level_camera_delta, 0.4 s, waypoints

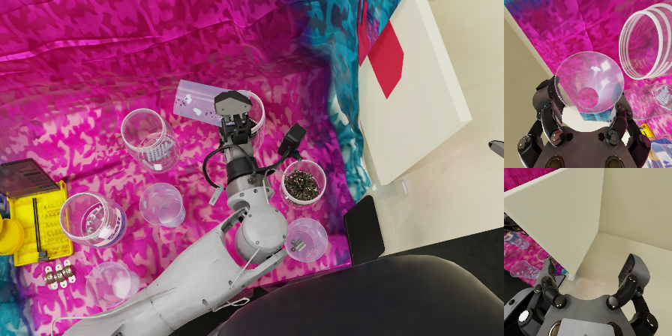R 427 699 265, -58 28 76, 80 2 60, 121. L -48 796 319, -25 13 96, -16 97 -17, 86. Camera 1046, 0 97 25, 100 0 0

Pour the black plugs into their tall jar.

L498517461489505448489
